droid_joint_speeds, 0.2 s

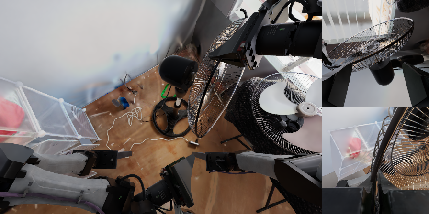R joints 12 88 120 -78 -31 49, 285 -137 406, 48 62 -62, -18 -62 -76, 2. L joints -109 80 44 20 -47 76, 18 -83 241, 47 -86 -18, -12 14 -98, 87. Camera 57 -9 726, 27 2 -96, 2 -100 -2

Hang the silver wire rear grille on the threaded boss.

[0.21, 0.06, -0.09, 0.24, 0.07, 0.16, 1.00, 0.00, 0.00, 0.00, 0.00, 0.00, 0.00, 0.00]
